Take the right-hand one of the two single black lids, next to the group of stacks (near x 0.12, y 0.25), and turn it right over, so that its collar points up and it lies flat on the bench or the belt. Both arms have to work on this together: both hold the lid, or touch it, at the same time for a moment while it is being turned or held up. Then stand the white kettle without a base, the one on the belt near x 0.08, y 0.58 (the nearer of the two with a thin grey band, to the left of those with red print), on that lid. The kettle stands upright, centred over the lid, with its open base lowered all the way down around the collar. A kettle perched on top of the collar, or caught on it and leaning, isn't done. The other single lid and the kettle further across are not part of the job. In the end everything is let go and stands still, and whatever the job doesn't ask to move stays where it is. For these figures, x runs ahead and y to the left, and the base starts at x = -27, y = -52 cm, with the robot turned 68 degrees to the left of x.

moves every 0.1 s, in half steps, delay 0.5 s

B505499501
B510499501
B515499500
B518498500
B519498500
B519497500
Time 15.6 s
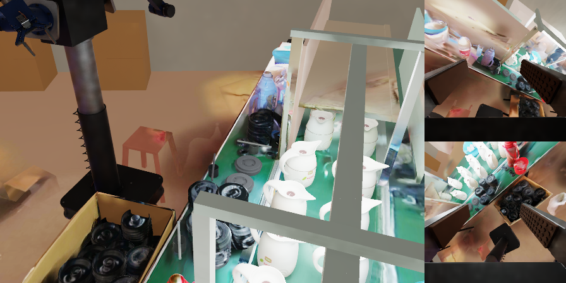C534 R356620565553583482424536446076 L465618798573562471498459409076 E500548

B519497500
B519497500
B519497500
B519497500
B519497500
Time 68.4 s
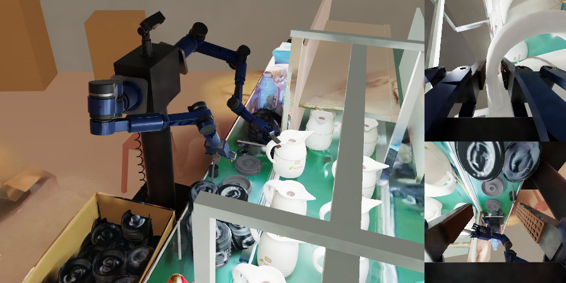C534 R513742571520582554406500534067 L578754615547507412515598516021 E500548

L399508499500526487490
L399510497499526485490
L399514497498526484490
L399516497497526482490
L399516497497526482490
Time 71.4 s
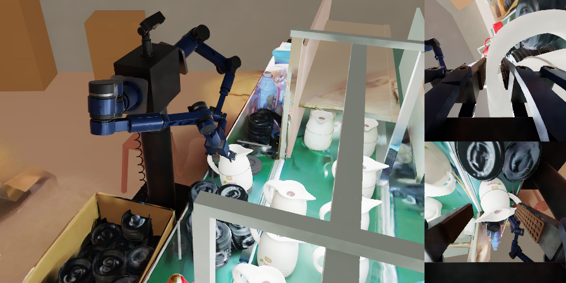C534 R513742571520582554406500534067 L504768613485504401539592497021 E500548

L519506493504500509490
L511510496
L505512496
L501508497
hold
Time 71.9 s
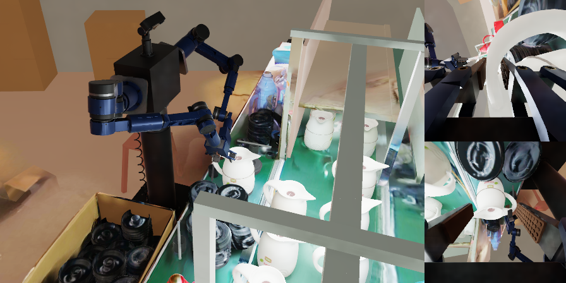C534 R513742571520582554406500534067 L512768610484506401526597502021 E500548

hold
hold
L500500500501500502517
L501502502501500502517
L500500500500500500515
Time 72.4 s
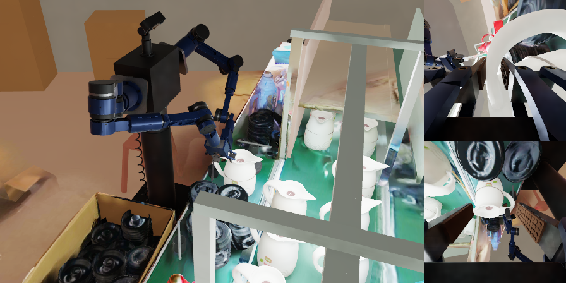C534 R513742571520582554406500534067 L514769609484507402523597503021 E500548

hold
hold
hold
hold
hold
hold
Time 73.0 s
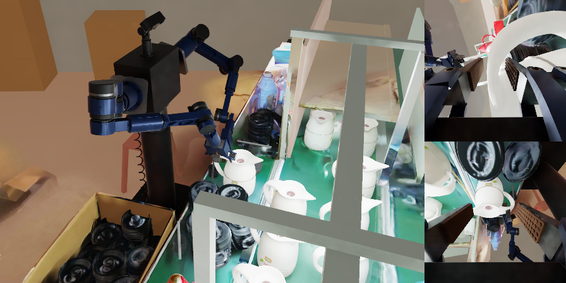C534 R513742571520582554406500534067 L513769609484507402524597503036 E500548

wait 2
L503500520
L507498540
L509500548
L509500548
L511494553
L512488560
L512478560
L511470558
L506482534
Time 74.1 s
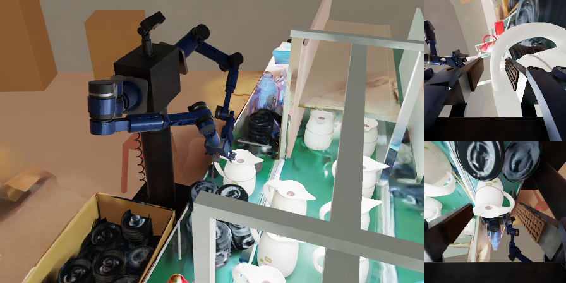C534 R513742571520582554406500534067 L514768616483506402524597502036 E500548

L504498509
hold
hold
hold
hold
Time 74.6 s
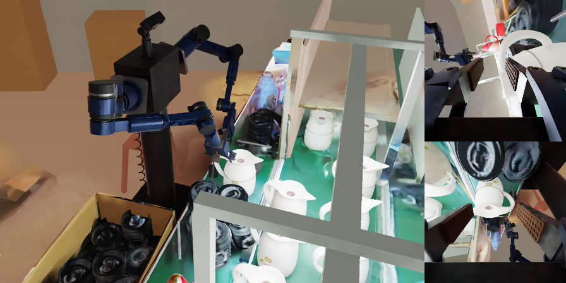C534 R513742571520582554406500534067 L517762630484506402524597502036 E500548

hold
hold
hold
hold
hold
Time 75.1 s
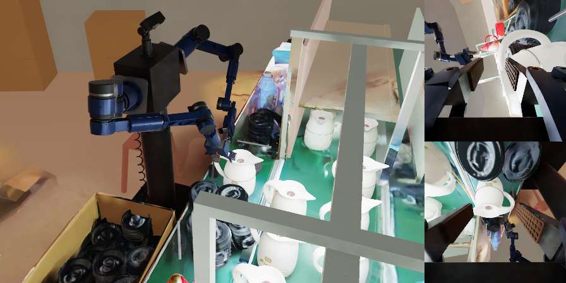C534 R513742571520582554406500534067 L517762631484506402524597502036 E500548

hold
hold
hold
hold
hold
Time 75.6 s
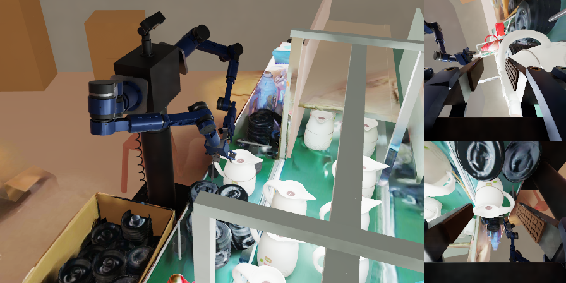C534 R513742571520582554406500534067 L517762631484506402524597502036 E500548

done
